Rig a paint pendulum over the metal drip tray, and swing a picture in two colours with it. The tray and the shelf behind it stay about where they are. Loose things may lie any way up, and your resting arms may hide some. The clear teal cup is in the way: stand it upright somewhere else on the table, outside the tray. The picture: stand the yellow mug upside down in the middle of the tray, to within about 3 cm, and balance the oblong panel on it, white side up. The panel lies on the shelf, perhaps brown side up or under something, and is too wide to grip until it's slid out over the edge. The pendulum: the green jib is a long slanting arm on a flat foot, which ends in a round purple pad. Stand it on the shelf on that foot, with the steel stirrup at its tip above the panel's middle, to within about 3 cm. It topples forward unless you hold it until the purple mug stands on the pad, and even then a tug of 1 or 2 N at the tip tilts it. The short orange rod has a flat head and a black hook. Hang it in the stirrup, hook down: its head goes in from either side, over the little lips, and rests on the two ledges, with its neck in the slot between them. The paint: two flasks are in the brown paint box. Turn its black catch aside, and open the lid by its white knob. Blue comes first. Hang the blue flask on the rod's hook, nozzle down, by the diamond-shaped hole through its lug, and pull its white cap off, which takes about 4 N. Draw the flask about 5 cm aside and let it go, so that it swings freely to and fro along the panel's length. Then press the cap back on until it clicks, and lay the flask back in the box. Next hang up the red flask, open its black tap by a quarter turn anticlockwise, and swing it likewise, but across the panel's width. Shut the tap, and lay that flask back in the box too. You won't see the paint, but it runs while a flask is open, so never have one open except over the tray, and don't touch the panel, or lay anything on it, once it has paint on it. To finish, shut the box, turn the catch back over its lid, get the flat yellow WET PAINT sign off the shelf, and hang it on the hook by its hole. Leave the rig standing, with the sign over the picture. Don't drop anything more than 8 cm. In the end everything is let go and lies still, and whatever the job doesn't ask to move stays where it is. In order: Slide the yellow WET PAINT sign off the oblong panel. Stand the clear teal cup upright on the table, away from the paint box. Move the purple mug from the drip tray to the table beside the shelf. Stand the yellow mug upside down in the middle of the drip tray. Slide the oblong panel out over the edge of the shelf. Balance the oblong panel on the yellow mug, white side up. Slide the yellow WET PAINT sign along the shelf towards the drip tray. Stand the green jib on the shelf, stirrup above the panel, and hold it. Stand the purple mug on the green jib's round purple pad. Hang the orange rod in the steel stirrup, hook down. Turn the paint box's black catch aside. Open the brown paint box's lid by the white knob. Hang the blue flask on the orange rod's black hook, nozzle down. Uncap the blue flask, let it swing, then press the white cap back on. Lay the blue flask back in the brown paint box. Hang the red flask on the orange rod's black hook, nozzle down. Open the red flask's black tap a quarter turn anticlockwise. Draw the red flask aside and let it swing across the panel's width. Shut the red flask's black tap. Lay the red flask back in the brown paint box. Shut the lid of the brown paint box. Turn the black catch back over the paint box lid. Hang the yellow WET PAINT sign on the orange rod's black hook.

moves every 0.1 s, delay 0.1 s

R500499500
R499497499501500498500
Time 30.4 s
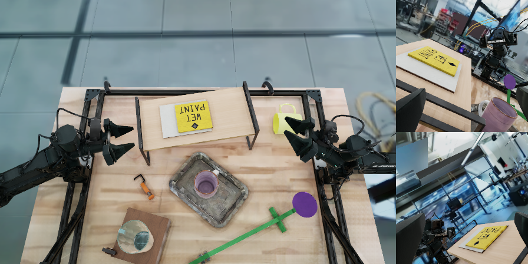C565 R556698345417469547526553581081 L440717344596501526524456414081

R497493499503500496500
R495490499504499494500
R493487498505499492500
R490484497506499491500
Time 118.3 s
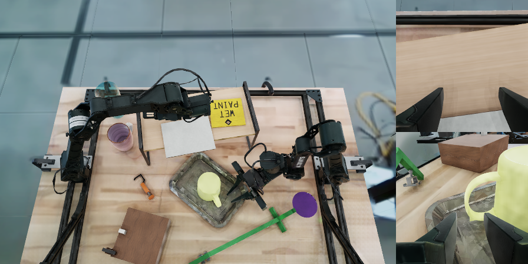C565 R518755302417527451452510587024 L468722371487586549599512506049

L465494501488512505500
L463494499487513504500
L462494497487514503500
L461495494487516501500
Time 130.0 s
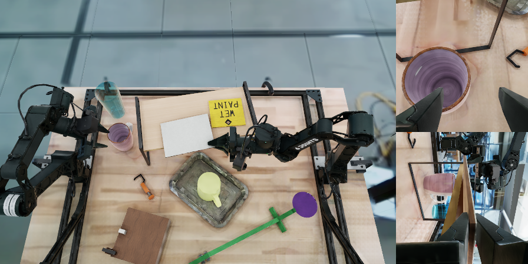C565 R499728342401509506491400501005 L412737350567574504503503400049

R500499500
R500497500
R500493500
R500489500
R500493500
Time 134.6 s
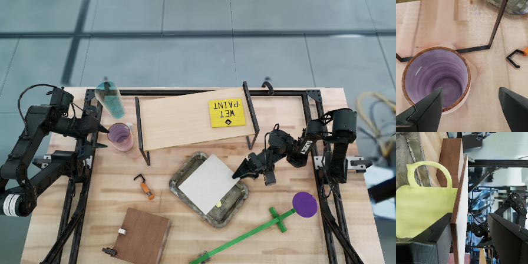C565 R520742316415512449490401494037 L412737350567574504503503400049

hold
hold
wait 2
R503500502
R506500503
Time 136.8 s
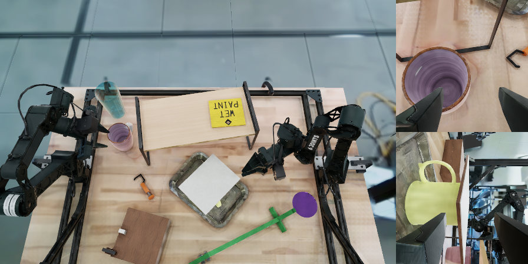C565 R528742321415512449490401495043 L412737350567574504503503400049

R504499501
R503499501
R504500502
R504500502
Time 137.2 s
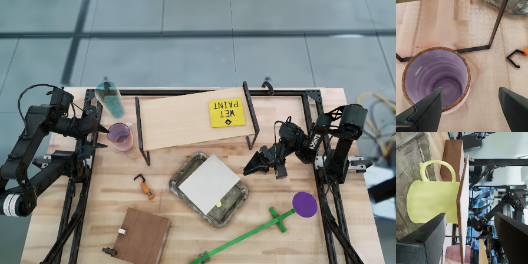C565 R530742322415512449490401495043 L412737350567574504503503400049

R503500501
hold
hold
hold
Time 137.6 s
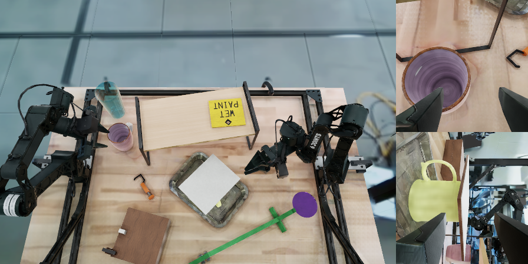C565 R531742322415511449490401495043 L412737350567574504503503400049

R498498501500502499500
R493494507497506497500
R488488515492512496500
R484480523488518495500
R484474527484522495500
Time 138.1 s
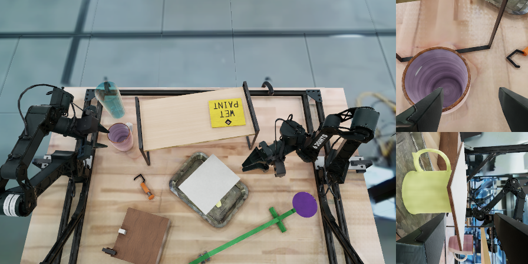C565 R527737327409511461486401505043 L412737350567574504503503400049

R486468531481524496500
R491464532479526499500
R497462532477526501500
R503462529477525504500
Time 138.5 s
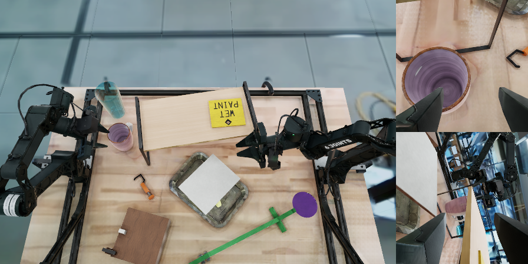C565 R523726338401509488487406532043 L412737350567574504503503400049

R509464526478522505500
R512469521481519506500
R511476517486514506500
R507485509492508504500
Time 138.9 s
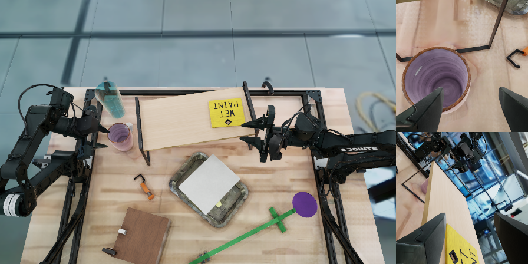C565 R526713348401504516507419558043 L412737350567574504503503400049

R503494504497503502500
R501498500
hold
hold
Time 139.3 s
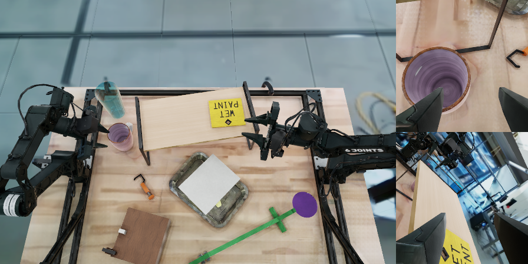C565 R527710349402502521512421561043 L412737350567574504503503400049

hold
hold
R499501501498501499500
R497501503496501499500
R493500506493502498500
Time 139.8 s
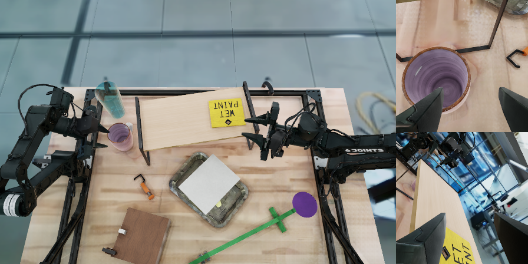C565 R527710350402503522512423562043 L412737350567574504503503400049

R489501509489503496500
R486502511485504495500
R485503514483506494500
R483503516480508493500
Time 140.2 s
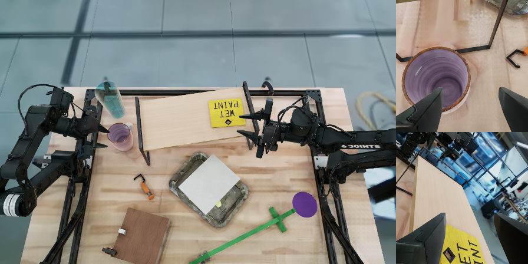C565 R522711354404513526511435575043 L412737350567574504503503400049

R482504517478510493500
R481504518477511493500
R482506519476513493500
R483506520475515493500
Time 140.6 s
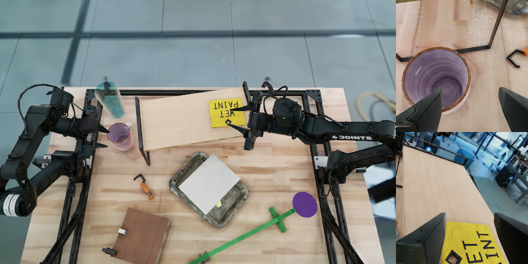C565 R515713361411532533519459589043 L412737350567574504503503400049

R485507520474517492500
R486508520475519492500
R488508519476521493500
R490508518478522493500
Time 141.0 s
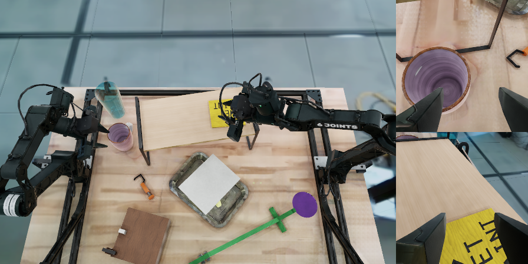C565 R509716369426554541541488590043 L412737350567574504503503400049

R493509517479523493500
R496508516481524493500
R499507516482525493500
R501506515485525493500
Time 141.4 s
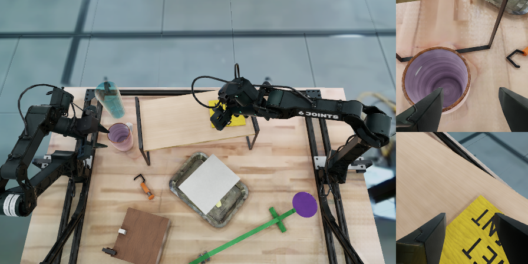C565 R507719375447572545568504573043 L412737350567574504503503400049

R502505513487525494500
R504505511490524495500
R505504510492523495500
R506503509493521495500
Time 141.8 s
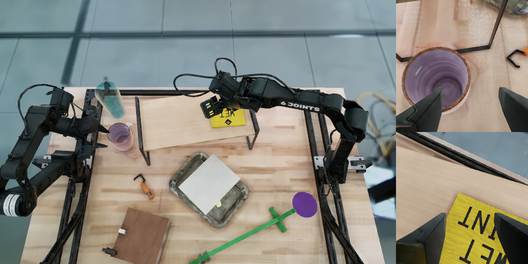C565 R509721380467581548587507548043 L412737350567574504503503400049

R507502507495520495500
R507502506496518496500
R507501506498516497500
R505501505499513497500
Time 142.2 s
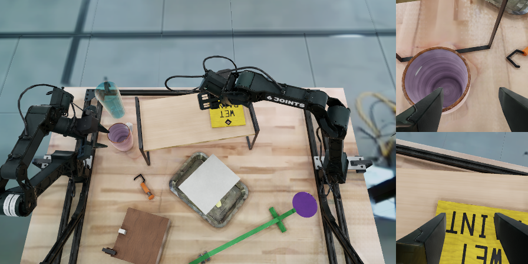C565 R512722383487586549598503520043 L412737350567574504503503400049

R504500503499510497500
R504499502499507498500
R503500502500505499500
hold
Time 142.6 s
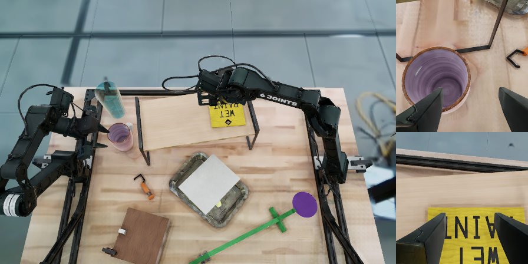C565 R513721384495587550599500510043 L412737350567574504503503400049

hold
hold
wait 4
R499503503500500500506
R499506506500499500506
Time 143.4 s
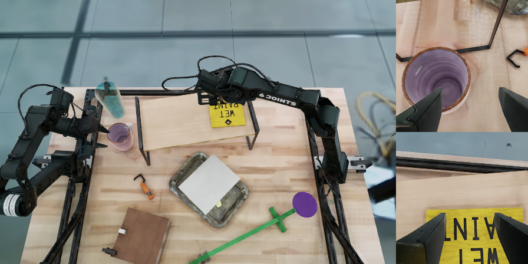C565 R513722384496586550600500509045 L412737350567574504503503400049

R499509509
R499511510
R499511510
R500509508
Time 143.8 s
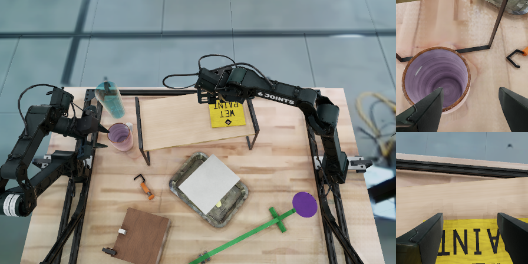C565 R513726388495586550600500509048 L412737350567574504503503400049

R499509506
R499511507
R499510505
R500510503
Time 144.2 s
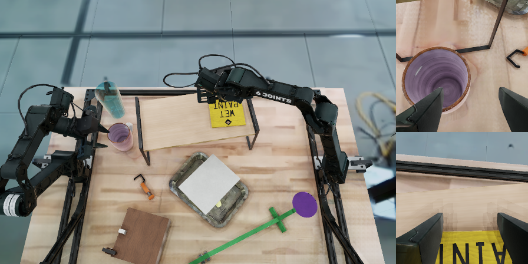C565 R513729390495586550600500509048 L412737350567574504503503400049

R500510501
R501507498
R502503496
R503501490
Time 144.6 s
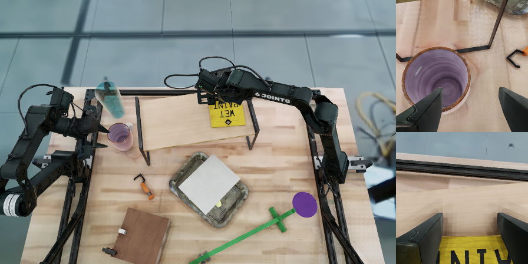C565 R513732390495586550600500509048 L412737350567574504503503400049

R503501487
R503501489
R503501490
R504502488
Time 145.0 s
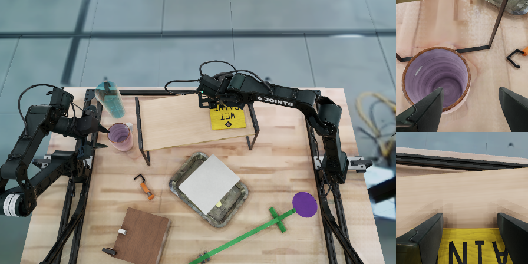C565 R514732387495586550600500509048 L412737350567574504503503400049

R504502488
R504502488
R504502486
R504503487
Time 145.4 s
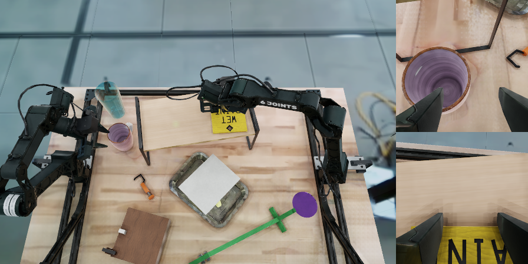C565 R515731382495586551600500509048 L412737350567574504503503400049

R504503487
R505503486
R503503487
R504503488
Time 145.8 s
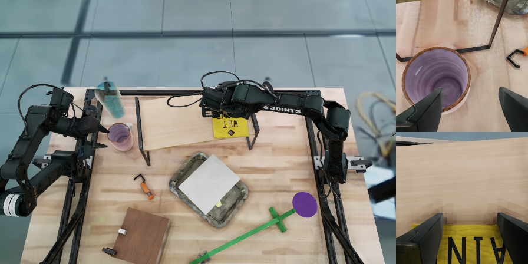C565 R516731377495585552600501509048 L412737350567574504503503400049

R504504486
R504504487
R504503488
R504504488
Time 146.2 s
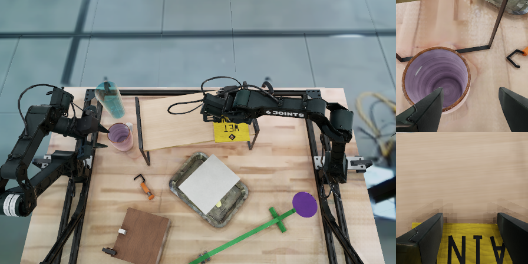C565 R517731373494585552600501509049 L412737350567574504503503400049

R504504488
R503503491
R502500495
R502495498
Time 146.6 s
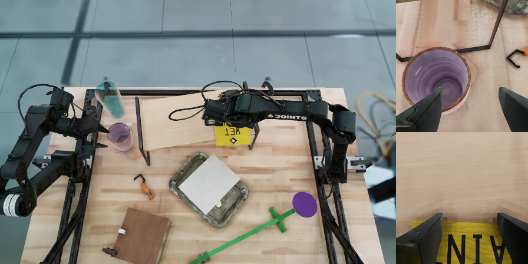C565 R518731370495585552600501509049 L412737350567574504503503400049

R501490500
R500486502
R500486503
R500488502
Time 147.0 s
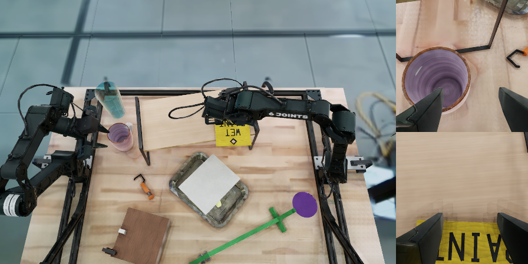C565 R519726370495586550600500509049 L412737350567574504503503400049

R500494501
hold
hold
hold
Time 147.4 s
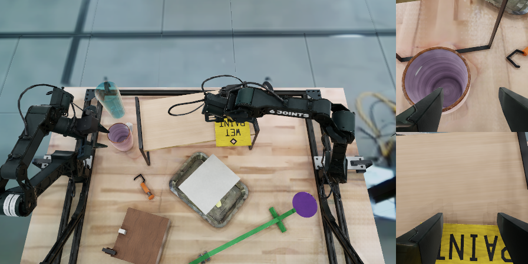C565 R519725370496586551600500509049 L412737350567574504503503400049

R499499491499497498500
R498495469501489495500
R498491445502480491500
R502488430504474488500
R508487429505473488500
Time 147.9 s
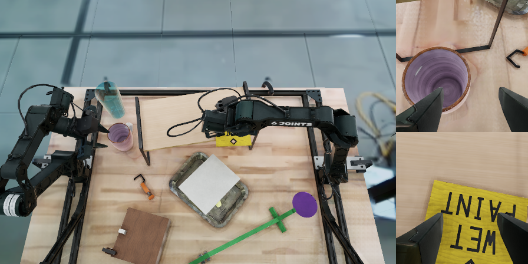C565 R518722351493586551594489532049 L412737350567574504503503400049

R510488441506477490500
R508492463504485493500
R504496485502494497500
R501498498
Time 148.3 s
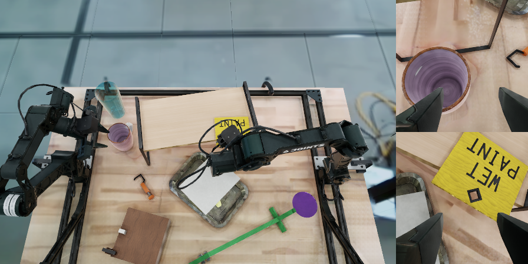C565 R521718335490584553582477552049 L412737350567574504503503400049

hold
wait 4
R499502495501498499500
R496508481502492497500
R494516462504484494500
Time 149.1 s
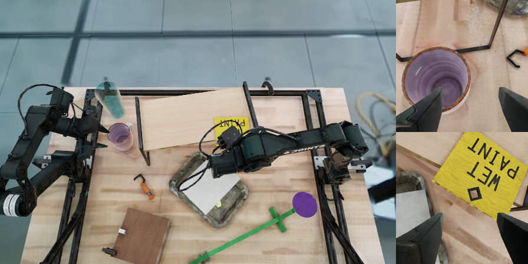C565 R521719333489584554581476553049 L412737350567574504503503400049

R494523444507476491500
R498529432510471488500
R505533423512467487500
R514535419514465488500
